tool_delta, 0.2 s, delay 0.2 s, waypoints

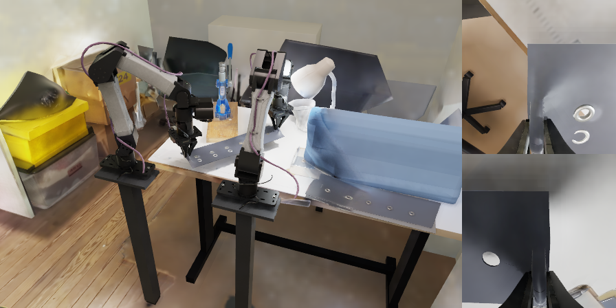R 187 736 1263, -3 100 -3, 86 4 51, 9. L -161 734 1063, -1 100 -1, 86 2 51, 9. Camera 816, 0 57 82, 100 0 0

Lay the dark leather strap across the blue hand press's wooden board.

R501506499495501501493 L501501500499501500493
